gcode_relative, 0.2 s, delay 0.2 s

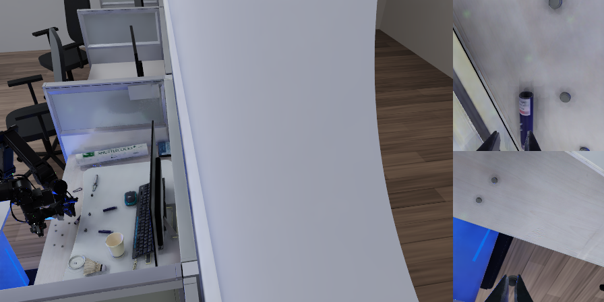R 300 -190 150, -1 1 -100, 38 -93 -1, 7. L 366 -1 53, 34 -18 -92, -84 38 -38, 20. Camera 874 -1278 1305, 13 79 -60, 99 -16 0

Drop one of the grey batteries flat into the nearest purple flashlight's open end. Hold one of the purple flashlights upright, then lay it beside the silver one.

T1 G91 G1 X0.0 Y0.0 Z0.0 A0.0 B0.0 C0.0 S0.0
T2 G91 G1 X0.2 Y-0.4 Z-0.2 A-0.1 B-0.1 C0.0 S20.0
